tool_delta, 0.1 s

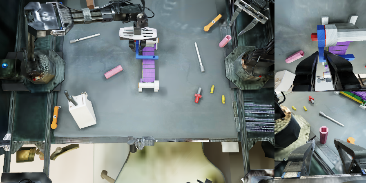R 422 945 451, -55 51 -66, -77 0 63, 47. L -9 968 368, -1 97 -25, 100 0 -2, 12. Camera 1039, -1 98 18, 100 1 0

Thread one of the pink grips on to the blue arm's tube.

R501500504499501500501 L500500500500500500488
